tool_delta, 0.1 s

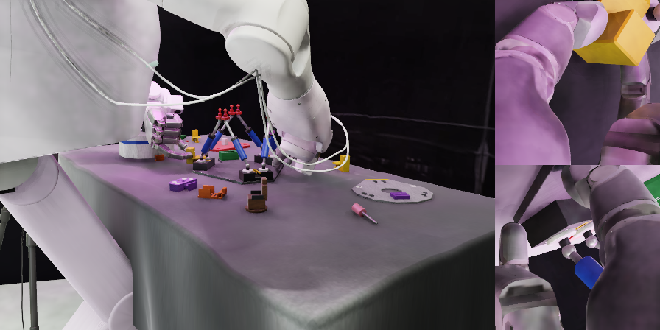R 95 248 1108, -34 80 48, -69 13 -71, 37, tips -53 -74 197, -49 -118 196, -27 -78 95, -8 -80 90, 11 -87 79. L -151 226 1142, 87 48 -10, -10 -2 -99, 17, tips -47 83 191, -47 110 192, -30 81 94, -8 84 90, 10 90 79. Camera 267, 0 22 98, 100 0 0

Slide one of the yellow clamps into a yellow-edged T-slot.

R500500500500500500503t500500500i500500500 L501500503500500500483t500500500i500500500
